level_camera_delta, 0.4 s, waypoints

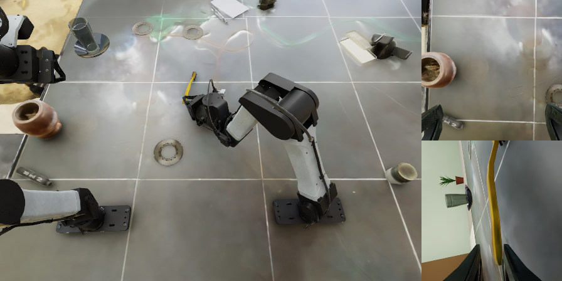R -83 662 500, -64 29 72, 22 96 -19, 22. L -390 392 365, -3 89 45, 100 2 4, 98. Camera 708, 0 89 46, 100 0 0

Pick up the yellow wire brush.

R513510501497496464509 L500500500
